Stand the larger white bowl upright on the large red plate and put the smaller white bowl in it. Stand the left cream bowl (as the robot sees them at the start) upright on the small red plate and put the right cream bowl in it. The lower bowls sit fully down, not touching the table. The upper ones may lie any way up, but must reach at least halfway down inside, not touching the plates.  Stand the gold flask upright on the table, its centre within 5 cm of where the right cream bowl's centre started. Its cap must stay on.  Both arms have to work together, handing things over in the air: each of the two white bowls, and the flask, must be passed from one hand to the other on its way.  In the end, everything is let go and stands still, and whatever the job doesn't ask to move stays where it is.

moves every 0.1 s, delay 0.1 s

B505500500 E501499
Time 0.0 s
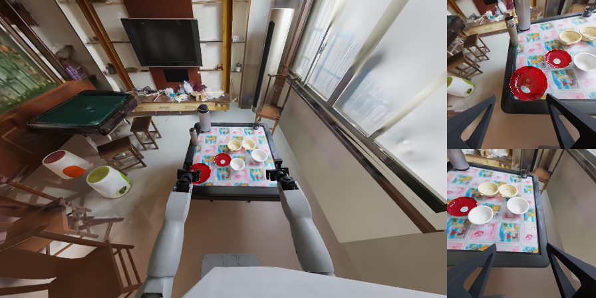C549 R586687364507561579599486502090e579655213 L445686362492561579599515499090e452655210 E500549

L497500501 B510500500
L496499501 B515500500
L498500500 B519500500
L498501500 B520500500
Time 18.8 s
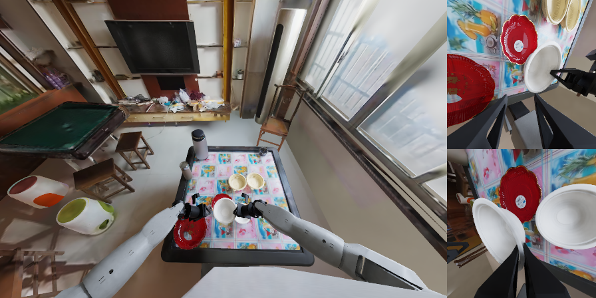C549 R517718306445583511581556485008e623635232 L476705300555583510582444514048e394627206 E500549

R490500494
R490499495
R491500495
R494500496
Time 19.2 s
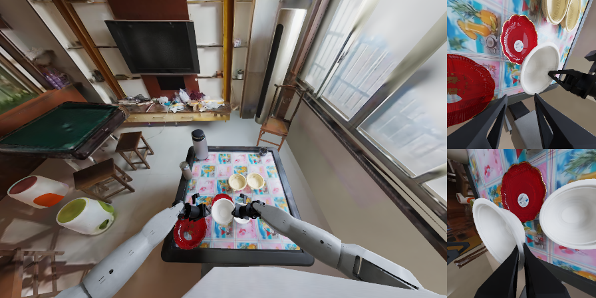C549 R514718305445583511581556485008e621636232 L476705300555583510582444514048e394627206 E500549

R496500496
R498501497
R499501497
R499500497
R499500497
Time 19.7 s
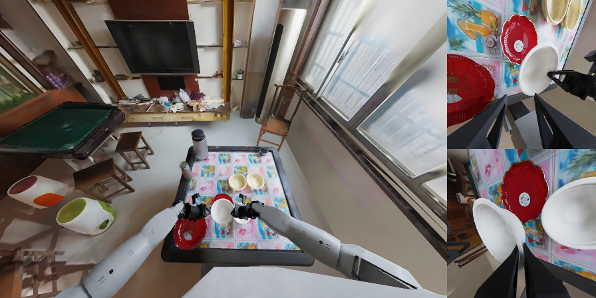C549 R513718304445583511581556485008e620636232 L476705300555583510582444514048e394627206 E500549

R499500499
hold
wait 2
L502505503500500498500
L503510506
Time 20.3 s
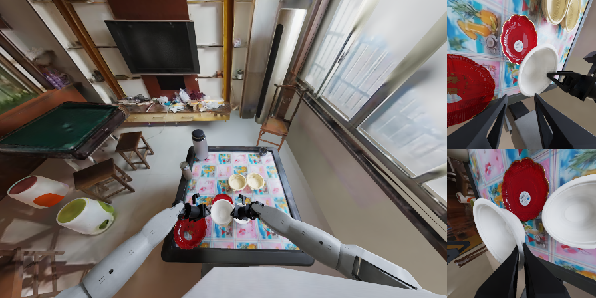C549 R513718304445583511581556485008e620636232 L476705300555583510582444514048e394627206 E500549

L506519509501500498500e500500518
L512522511502500497500e501501522
L511521511
L507518514
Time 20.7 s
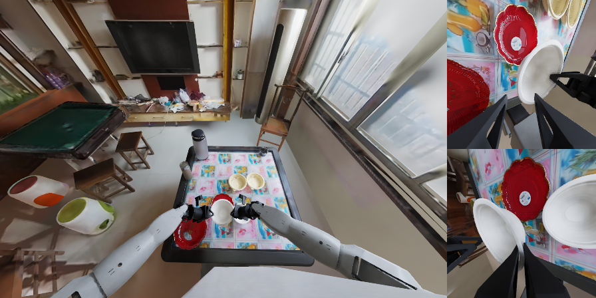C549 R513718304445583511581556485008e620636232 L480713300559580508579440513048e394627211 E500549

L510514508
L514510503e503502513
L508505501500500500460e498498511
L500500505501500501460
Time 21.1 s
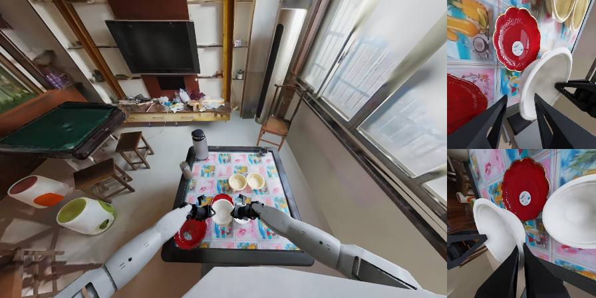C549 R513718304445583511581556485008e620636232 L483719303558580511579441513048e398630214 E500549

L495496509501499500468
L498498504500500500489
R501501498 L499500502500500500493
R501501498 L499499502501500500493
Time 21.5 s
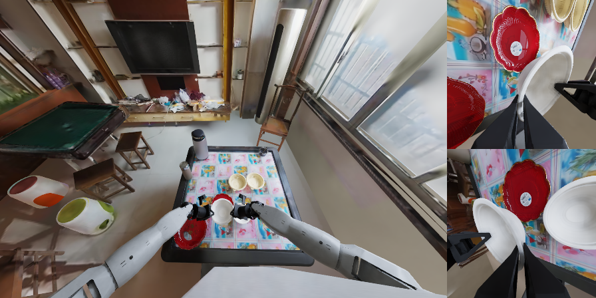C549 R512718304444582511581557485008e620636232 L484719304559580510579440513008e398630216 E500549

R501501498 L499500501501500500493
R501501499
hold
R500501499500500500524
R500501499500500500524
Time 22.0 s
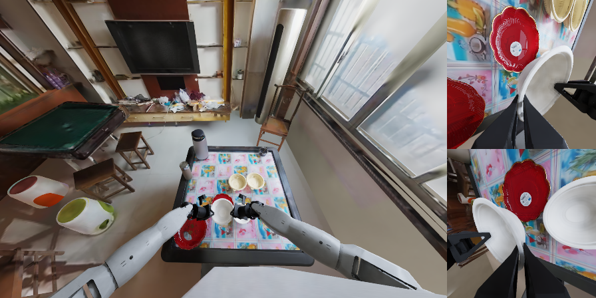C549 R512718304445582511581557485010e620636232 L484719304559580511579440513008e398630216 E500549

R500500500500500501519
R499499502
R499499502 L501500499
hold
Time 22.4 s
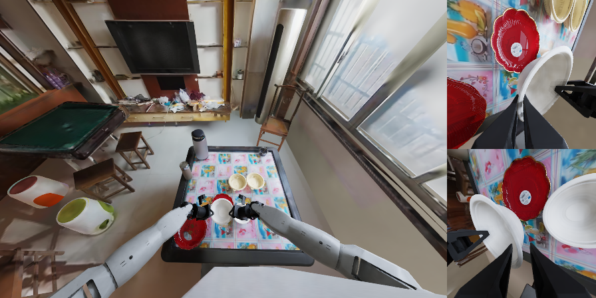C549 R512718303445583510581556486031e621636232 L484719304559580511579440512008e398630216 E500549

hold
R504495500 L500500499
R507490499 L499500499
R514484497 L489502495
R523481498 L479502491499500501493e481485501
R529492501500500499505 L468504487e475479499
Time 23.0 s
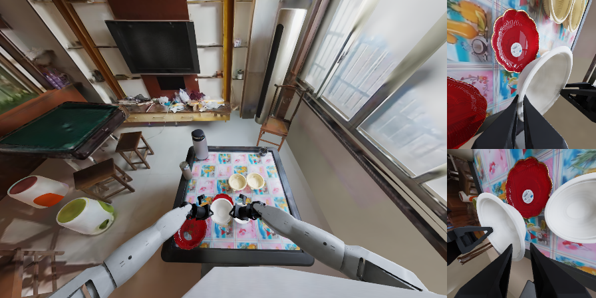C549 R514713303443582510580558486031e623634231 L482719304559580511579440513008e396628215 E500549

R529504501500500498505 L461504486
R528510501 L462503488
R528514501 L462504487
R529516502 L463506482499500502493
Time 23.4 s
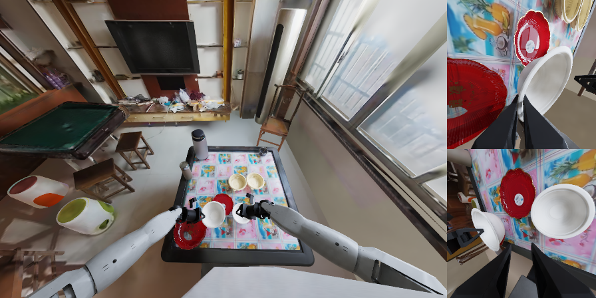C549 R524713303444582510581557486035e630630229 L469720299559580511579440513008e387621214 E500549

R531518504e507497493 L463506482
R521512503e503499494 L476504488
R519512500499500499506 L475504489e486484500
R521513499499499500506 L471504488499500501493e485481500
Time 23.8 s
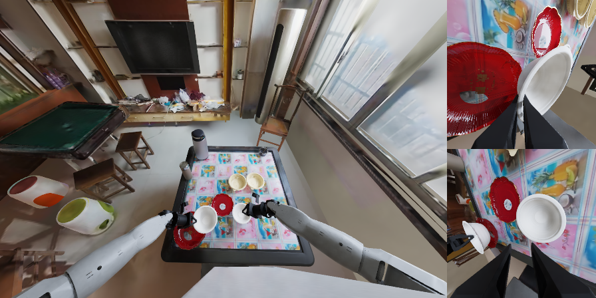C549 R534718306445583511581556486037e632629228 L457722293557581510580442514008e381614211 E500549

R528517502 L464504485
R523513503 L471502495
R520510503 L475502494
R517509503 L478503490
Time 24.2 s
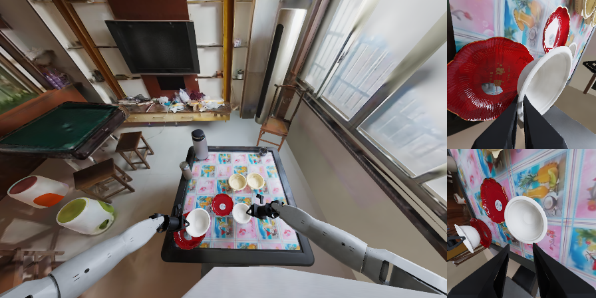C549 R543723306445583510582556485041e635627228 L445722289556582509581443514008e376608211 E500549

R518510503500500499500 L479504488
R516509502 L481504489
R511506502 L482503491
R510505502 L487502495
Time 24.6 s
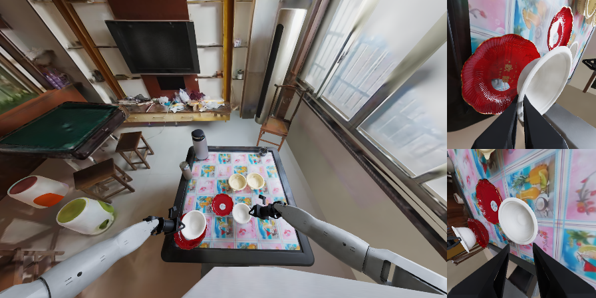C549 R547727306444583510581556485041e635627227 L439723286557582509580442514008e374605209 E500549

R508504502 L491502496
R507503502 L492502496499500501493
R507503502 L492502496
R508503502 L492501496
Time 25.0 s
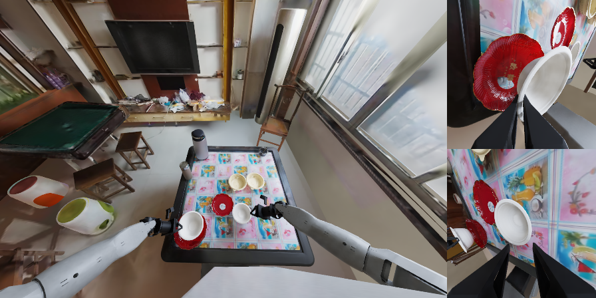C549 R549728306445583510581556485041e636626228 L436724285557582510581443514008e373604209 E500549

R507503502 L491502495
R506503502 L492502495
R504502502 L494502496
R502500502 L498501498e497496503
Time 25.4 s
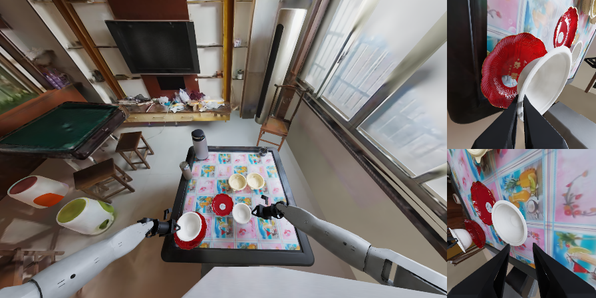C549 R552729307445583510581556485041e636626228 L433724284556582509581443514008e372602209 E500549

R501500501
hold
L499497506
L499498505
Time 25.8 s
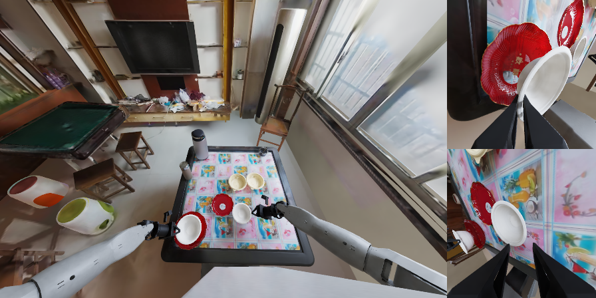C549 R552730307445583510581556485041e636626228 L433725282556583507581444515008e371602209 E500549

hold
hold
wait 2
R499505500 L501507499
R497511501500500499500 L501514498
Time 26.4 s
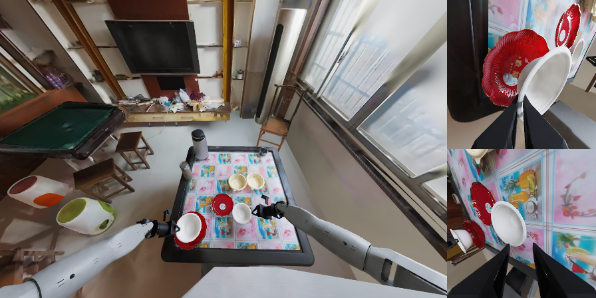C549 R552730307445583510582556486041e636626228 L433725283556582508581443514008e371601210 E500549

R492519503 L501525498
R485523504 L507532497
R479522503 L509529497
R481520503 L507522499
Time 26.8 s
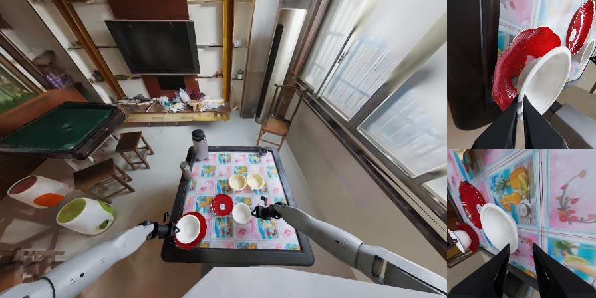C549 R553737308447584509583554486041e633628229 L430733282555583508582445515008e374606210 E500549

R486515503 L504513502
R490510503 L502508503
R494503503501500500460 L502502503501500500523
R497501502501500499460 L501501501501500500523
